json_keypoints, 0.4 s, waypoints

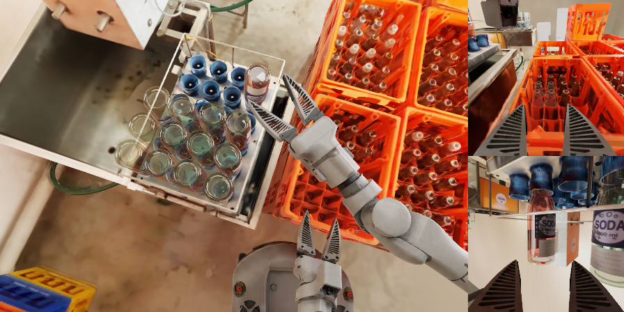R 718 209 1118, 76 65 0, -65 76 0, 88. L 454 43 909, 86 -22 -45, -25 -97 0, 68. Base. Camera 442 270 1639, 24 2 -97, 5 -100 -1
{"right": {"points": [625.9, 131.3, 1117.8, 752.5, 167.3, 1118.1, 682.6, 250.1, 1117.6]}, "left": {"points": [350.2, 69.4, 963.4, 442.9, 0.1, 909.2, 464.9, 85.1, 909.1]}, "base": [0.0, 0.0, 0.000]}

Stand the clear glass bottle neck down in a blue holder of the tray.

{"right": {"points": [613.9, 121.0, 1133.9, 741.0, 156.6, 1134.3, 670.1, 240.4, 1133.8]}, "left": {"points": [350.2, 69.5, 963.4, 442.6, -0.9, 909.3, 465.1, 85.9, 909.1]}, "base": [-0.1, 0.0, -0.001]}
